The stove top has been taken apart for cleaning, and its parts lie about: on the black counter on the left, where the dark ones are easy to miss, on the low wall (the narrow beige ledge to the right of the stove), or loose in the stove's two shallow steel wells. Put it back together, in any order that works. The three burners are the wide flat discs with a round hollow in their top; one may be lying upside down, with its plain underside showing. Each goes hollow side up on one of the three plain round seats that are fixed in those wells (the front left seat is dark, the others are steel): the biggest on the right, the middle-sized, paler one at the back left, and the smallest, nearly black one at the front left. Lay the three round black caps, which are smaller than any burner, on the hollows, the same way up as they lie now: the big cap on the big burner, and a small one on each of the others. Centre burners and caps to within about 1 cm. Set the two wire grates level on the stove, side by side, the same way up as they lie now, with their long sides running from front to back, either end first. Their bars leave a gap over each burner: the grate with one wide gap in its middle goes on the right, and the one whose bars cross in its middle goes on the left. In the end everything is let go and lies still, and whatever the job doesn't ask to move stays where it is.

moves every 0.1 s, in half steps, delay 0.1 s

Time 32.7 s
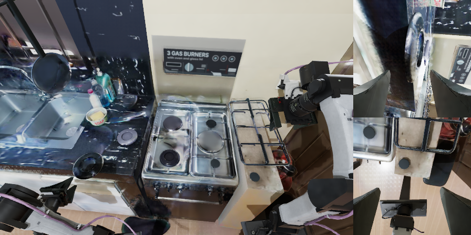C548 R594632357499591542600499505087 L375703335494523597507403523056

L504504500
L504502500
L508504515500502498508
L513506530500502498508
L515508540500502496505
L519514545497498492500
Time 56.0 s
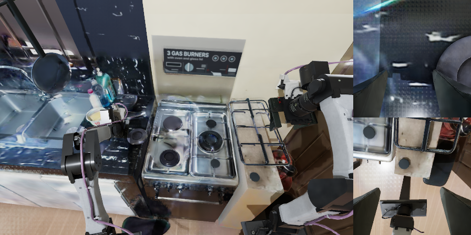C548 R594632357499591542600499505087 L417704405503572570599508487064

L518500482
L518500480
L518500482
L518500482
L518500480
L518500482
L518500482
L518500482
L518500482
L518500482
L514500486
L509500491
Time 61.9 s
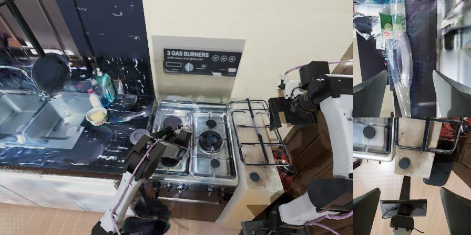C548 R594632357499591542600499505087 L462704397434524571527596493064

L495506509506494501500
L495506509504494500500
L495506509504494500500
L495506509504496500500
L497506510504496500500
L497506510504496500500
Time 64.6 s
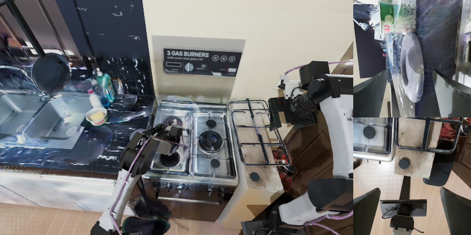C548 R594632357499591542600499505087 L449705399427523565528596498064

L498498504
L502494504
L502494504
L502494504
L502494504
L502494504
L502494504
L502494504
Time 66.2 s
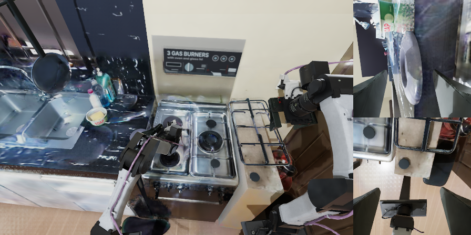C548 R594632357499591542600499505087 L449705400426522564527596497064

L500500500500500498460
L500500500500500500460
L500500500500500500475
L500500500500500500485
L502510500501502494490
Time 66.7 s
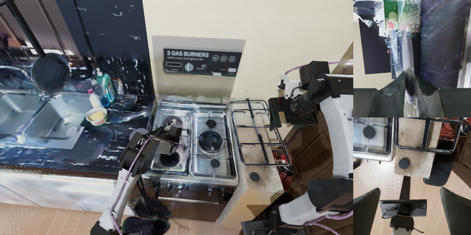C548 R594632357499591542600499505087 L448703400424520562524597498011

L504516502501504492491
L504516502501504490491
L504516502501504490492
L505484509509504489492
L506450515515504490492
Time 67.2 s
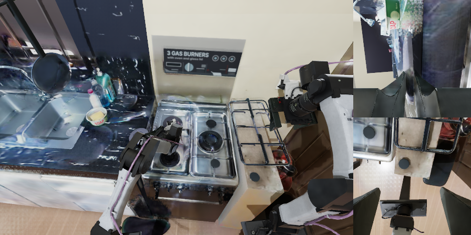C548 R594632357499591542600499505087 L448702399424519562523597499010

L507404509515506490492
L508362503509508491492
L547362528505540493492
L586376555503570494492
L622430575489600505492
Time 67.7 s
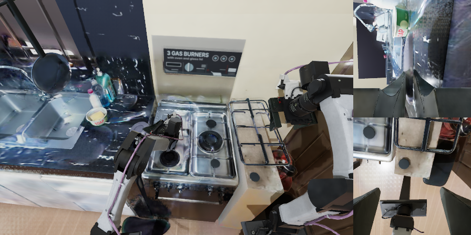C548 R594632357499591542600499505087 L452687405435518573533594506009

L647480586476618515492
L660500592476628517492
L668502594482630514492
L657514585489620509492
L640526579493606505492
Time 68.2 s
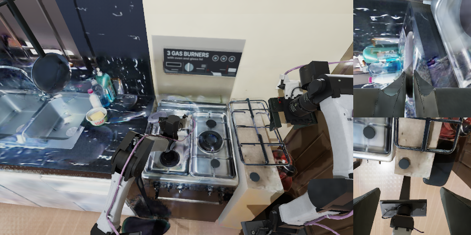C548 R594632357499591542600499505087 L476690423497529596521594472009

L601540552498578504492
L575544529500556504492
L553530512504536502492
L539508511508522501492
L527480513510514499492
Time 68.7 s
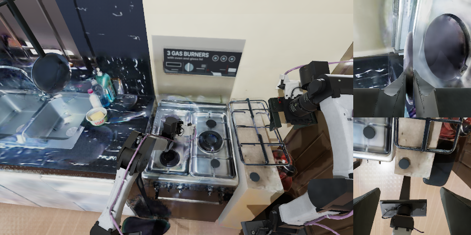C548 R594632357499591542600499505087 L487706429525536590509592461009

L520462515510510499492
L516454514512508499492
L514456514512506499492
L513458512510506499492
L513460512510506499492
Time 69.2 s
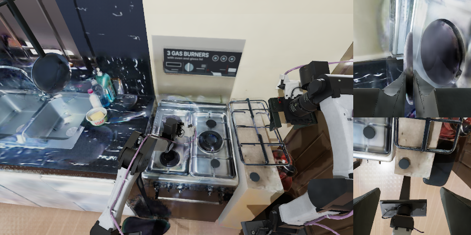C548 R594632357499591542600499505087 L487706429527535590509592461009

L513460512510506499492
L513460512510506499492
L513460512510506499492
L511460511510506499492
L509464509508504499492
L505472507506502501492
L505474505
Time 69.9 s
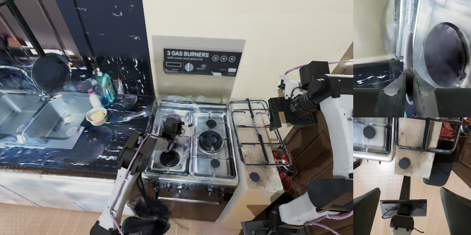C548 R594632357499591542600499505087 L488704430529533590508593463009

L505474505
L505474505
L504474504
L505476505
L504476504
L504476504
L504478504
L504478504
L504478504
L504480502
L504480502
L504480502
L503496510
L504514519
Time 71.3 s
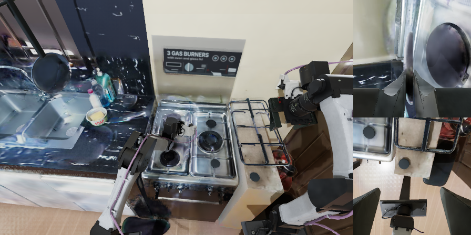C548 R594632357499591542600499505087 L489703431529532590508593464009

L504532521
L498562514
L494576503494502503492
L494570499
L496554500
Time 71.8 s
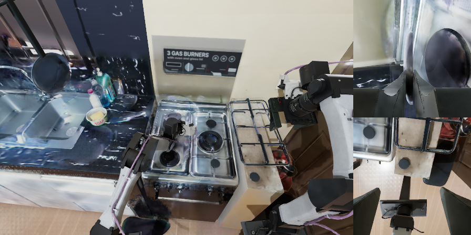C548 R594632357499591542600499505087 L489709434529531591508593465009

L498542500
L500530500
L498524500
L498520498
L498518498
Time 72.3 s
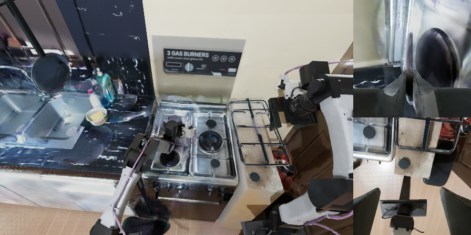C548 R594632357499591542600499505087 L489712434529531591508594466009

L498518498
L498518498
L496518498
L496518498
L496518498
L496516498
L498514498
L498514498
L498514498
L498514498
L496514498
L498514498
L498512498
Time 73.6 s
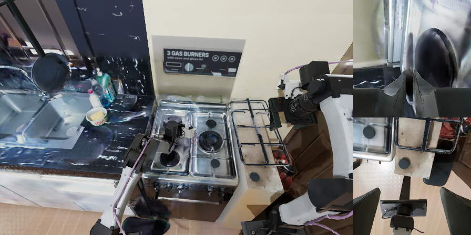C548 R594632357499591542600499505087 L489713434530531590508594466009

L498510500
L498508500
L498508500
L498510498
L496510498
L496510498
L498510498
L498510498
L498510498498500500540
L496510498498500500540
L496512498498500500533
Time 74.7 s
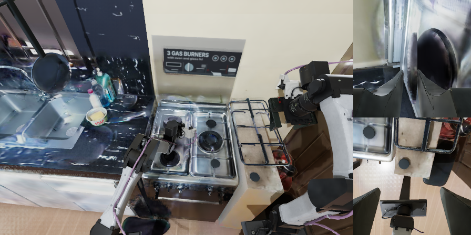C548 R594632357499591542600499505087 L490713434530530591508594466046

L496514498496500500506
L496514496
L496516496
L496516496
L496516496
L496522496478500495500
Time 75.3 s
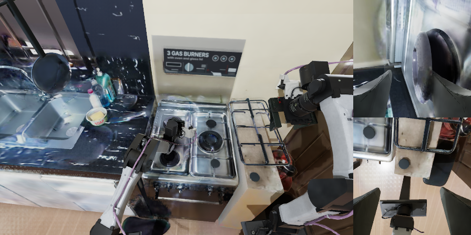C548 R594632357499591542600499505087 L490712435530530591508594467052

L496526498461500489500
L502516486460498483500
L503508472462498479500
L512506453474498483500
L519504438481498488500
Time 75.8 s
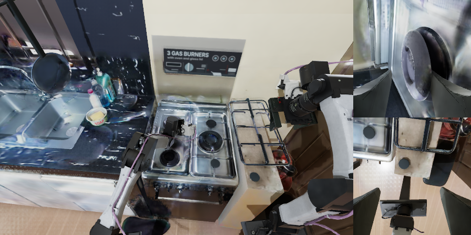C548 R594632357499591542600499505087 L489715434531546584511585449051

L521490426487500492500
L523476422491500495500
L521434438493498495500
L513394457496496496500
L526382449490492485500
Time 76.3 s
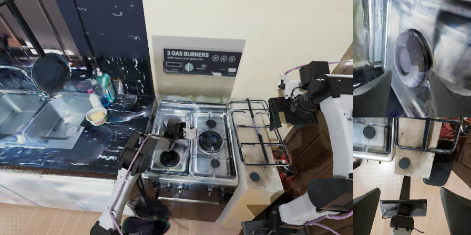C548 R594632357499591542600499505087 L493711424533549581512583445052

L545394429481490474500
L571448396467488460500
L596494370456488450500
L604526355446486443500
L602534353443482441500
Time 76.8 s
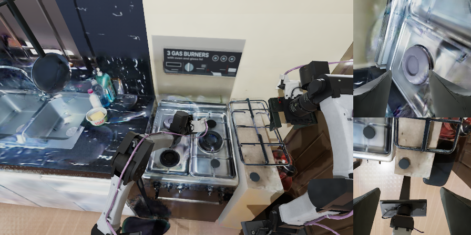C548 R594632357499591542600499505087 L506693411540551576529572437052

L600524355441480439500
L602514355441480437500
L600510357441482437500
L598514357441482437500
L584530371446484445500
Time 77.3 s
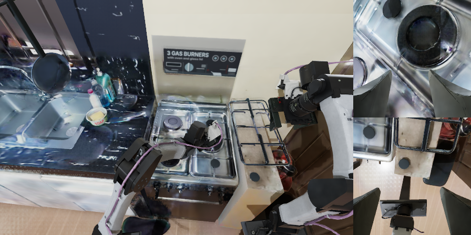C548 R594632357499591542600499505087 L530697386555554564554535424052

L570544385451486452500
L540564414461488469500
L515588437468490482500
L495600455474494497500
L480612461477496505500
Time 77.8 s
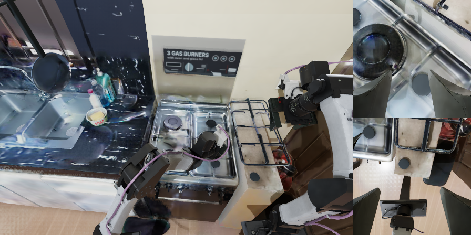C548 R594632357499591542600499505087 L545698373567546559564505423052

L478592463481498510500
L482568466483500508500
L484554468485500508500
L484552468485500508500
L481552470487500509500
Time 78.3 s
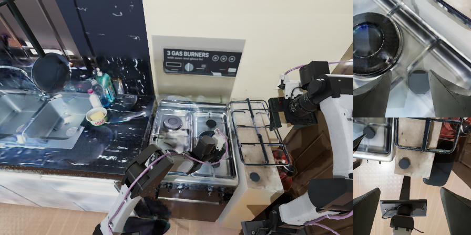C548 R594632357499591542600499505087 L545704372566548558565502424052

L481552470487500509500
L481552470487500509500
L481552470487500509500
L481552470487500509500
L487544474489500507500
L492530483491500505500
L495518489494500503500
L497512492
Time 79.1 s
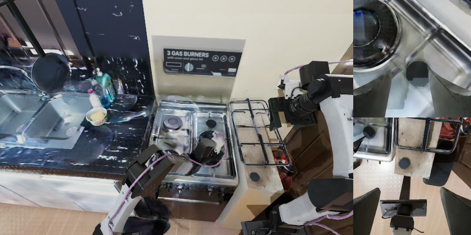C548 R594632357499591542600499505087 L543709369565552556565500424052

L497512492
L497510494
L497510494
L497510494
L497510494
L497510494
L499508494
L498508496
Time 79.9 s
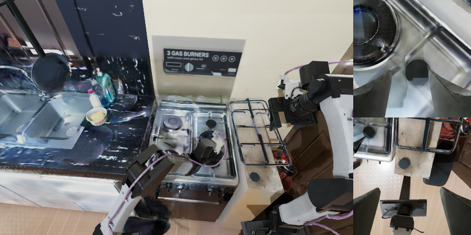C548 R594632357499591542600499505087 L543710369564553555565500424052

L498506496
L498506496
L498506496
L498506496
L509530493500500500522
L521552490500500500522
L521564490500500502513
L518556498
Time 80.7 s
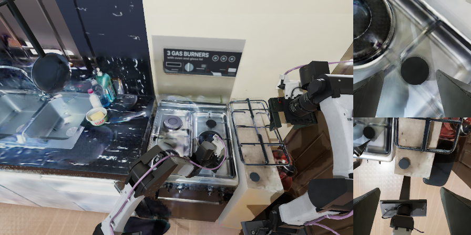C548 R594632357499591542600499505087 L543717366564555553564499424073

L517524512507498495500
L518504522509496493500
L512502518506496497500
L508502515
L507502513
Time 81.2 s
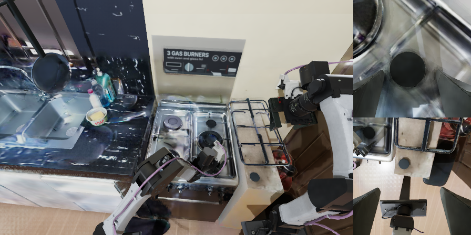C548 R594632357499591542600499505087 L545724365565554553564499423074

L505502511
L505502511
L505502511
L505502511
L505502511
L505502511
L503502508
L499502506
L498502504
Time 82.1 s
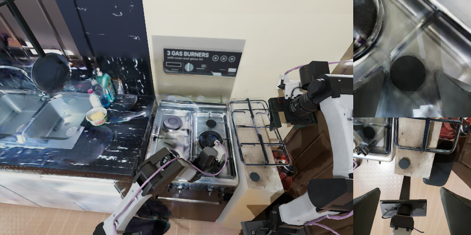C548 R594632357499591542600499505087 L546724366565553554564499423074

L498502504
L498502504
L498502504
L498502504500500500465
L498502502500500500465
L496502502500500502480
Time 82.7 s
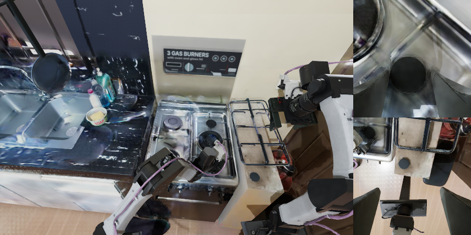C548 R594632357499591542600499505087 L546724367565553555565499424054

L496502500500500502491
L496502502500500502491
L496502502500500502491
L503470506504500496490
L511438513507500491490
L507394511509500491490
L503348510509500489490
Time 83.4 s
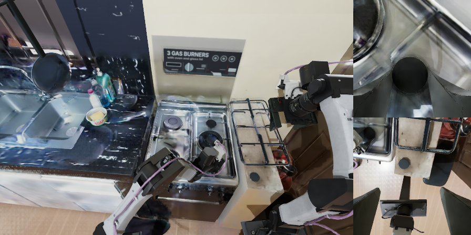C548 R594632357499591542600499505087 L546724367565553554565499424049

L477334544512492487490
L454332579514486486490
L420376611511478489490
L398416633509472493490
L399426641509472493490
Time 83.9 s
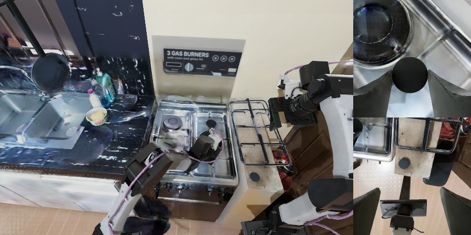C548 R594632357499591542600499505087 L534710379557555561573499432049

L411422640511476491490
L413430639511478491490
L410450634509478495490
L404468628504478498490
L405470626504478498490
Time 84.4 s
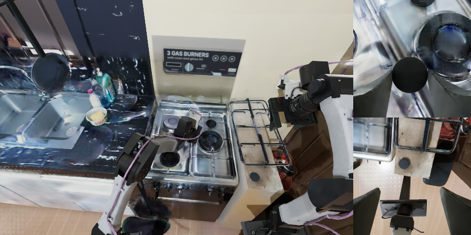C548 R594632357499591542600499505087 L515705403544553572585500448049

L408460626508478497490
L410454628510478497490
L417452619508480497490
L423454610508482499490
L439470585510486499490
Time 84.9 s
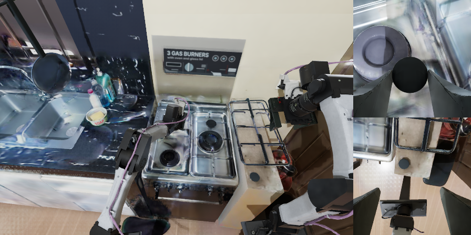C548 R594632357499591542600499505087 L496706426531556577593500463049

L454482569510488497490
L473494541508494499490
L485496524506498499490
L492480517508500497490
L493462521510500497490
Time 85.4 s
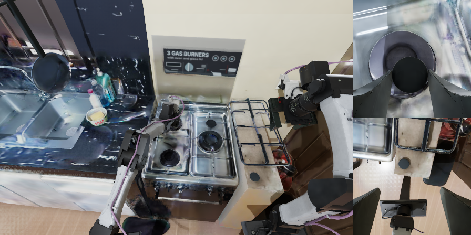C548 R594632357499591542600499505087 L490713434525557578595501469049

L493450521513500495490
L494452519510500497490
L494452519510500497490
L494452519510500497490
L494452519510500497490
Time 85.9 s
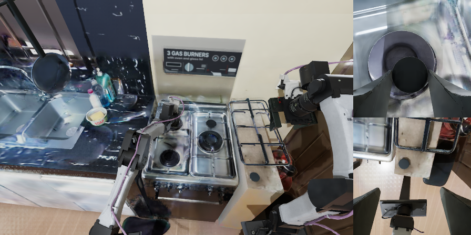C548 R594632357499591542600499505087 L490713435526556579595501469049

L494454519510500497490
L494452519510500497490
L494452519510500497490
L494454519510500497490
L494454519510500497490
L494454519510500497490
L494452519510500497490
L494454519510500497490
L494454519510500497490
L494456517510500497490
L494456517510500497490
L494456517508500497490
L492458515508500497490
L492458515508500497490
L492460515508500497490
L494460515508500497490
L494460513508500497490
L494460513508500497490
L491476525506500499490
L486492535504500498490
L484508534
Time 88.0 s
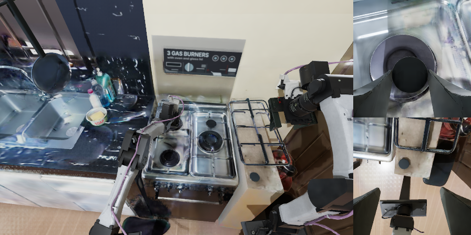C548 R594632357499591542600499505087 L490712437526555580595501469049

L483524524
L488522515
L495510511
L497492512
L497492510
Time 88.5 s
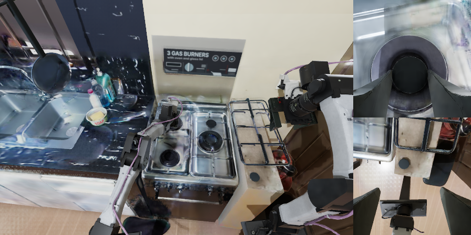C548 R594632357499591542600499505087 L488718440524555580596501470049

L497490508
L497490506
L495490505
L495490505
L495490505
L495490505
L495492505
L497492506
L497492506
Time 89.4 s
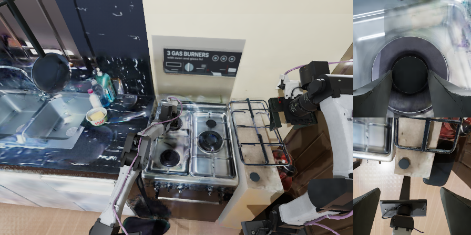C548 R594632357499591542600499505087 L487718440524554580596501470049

L502492504
L502492504
L502492504
L502492504
L502492504
L502492504
L502492504
L502492504
L502492504
L502492504
L502492504
L502492502
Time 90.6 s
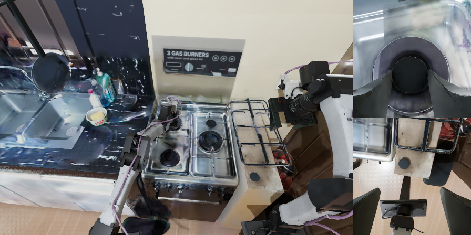C548 R594632357499591542600499505087 L487718440525554580595501470049

L502492502
L502492502
L502492502
L502492502
R500500500500500500482 L502492502500500500528
R500500500500500500482 L502492502500500500528
R500500500500500500490 L500494502500500500519
hold
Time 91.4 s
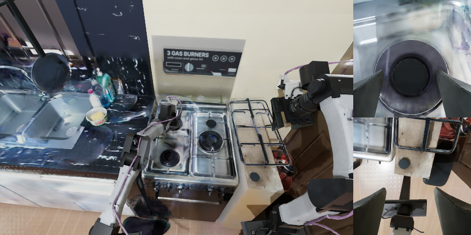C548 R594632357499591542600499505069 L487717441525553581595501470075

hold
hold
L500502496
R497530492506500501500 L499470494
R494562483512502501500 L499436492
R487602460516502502500 L499390492
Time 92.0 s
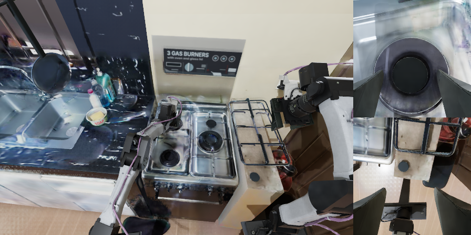C548 R594635358499589545600498505069 L487718440525555579595501469075

R484620450520502502500 L498344496
R479634443522502503500 L502306502511500495500
R476640445522504505500 L504286504515500494500
R478642445518504504500 L488290484515498494500
R480640449517504506500 L471304458511496495500
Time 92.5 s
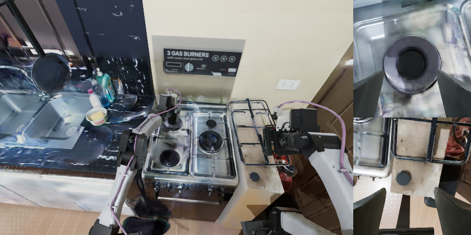C548 R591664348499577563600498504069 L486698437524560577595501469075

R485630460513504506500 L444350415502494498500
R488620468508504503500 L425396384494490499500
R492600481 L415434367488490501500
R496586485500504502500 L413448365486488500500
R499564490 L414446363488488499500
